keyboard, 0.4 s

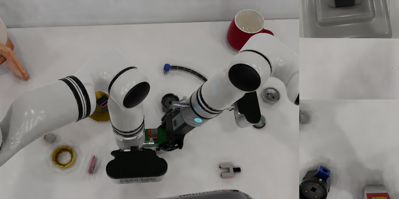R 32 713 244, -38 93 -2, 5 0 -100, 36. L -36 737 181, 1 99 -14, -100 0 -5, 12. Camera 775, 0 90 43, 100 0 0

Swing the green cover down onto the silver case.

R> x12 L> w11 x11
